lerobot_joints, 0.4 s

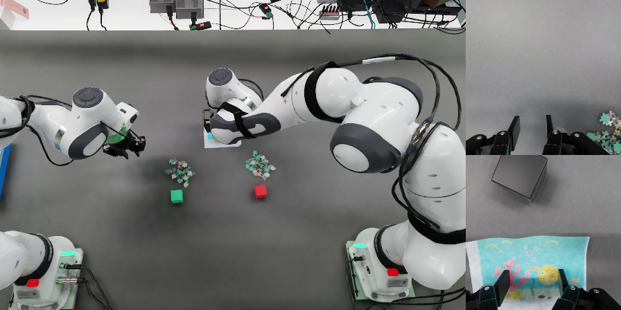R joints 44 44 3 -97 -5 140 52, 449 -25 10, 1 -2 -100, 1 -100 2, 62. L joints -25 2 -8 -155 1 157 -47, 338 299 76, 0 0 -100, 21 -98 1, 36. Camera -80 -29 1024, 40 -3 -92, -3 -100 2
{"right_j1.pos": 44.4, "right_j2.pos": 44.4, "right_j3.pos": 3.5, "right_j4.pos": -96.5, "right_j5.pos": -5.4, "right_j6.pos": 139.6, "right_j7.pos": 51.9, "right_grip.pos": 69, "left_j1.pos": -25.4, "left_j2.pos": 1.9, "left_j3.pos": -7.9, "left_j4.pos": -155.2, "left_j5.pos": 0.8, "left_j6.pos": 157.4, "left_j7.pos": -46.7, "left_grip.pos": 40}

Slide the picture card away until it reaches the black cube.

{"right_j1.pos": 42.0, "right_j2.pos": 47.1, "right_j3.pos": 4.3, "right_j4.pos": -91.8, "right_j5.pos": -4.7, "right_j6.pos": 137.6, "right_j7.pos": 48.6, "right_grip.pos": 70, "left_j1.pos": -25.4, "left_j2.pos": 1.9, "left_j3.pos": -7.9, "left_j4.pos": -155.2, "left_j5.pos": 0.8, "left_j6.pos": 157.4, "left_j7.pos": -46.7, "left_grip.pos": 40}
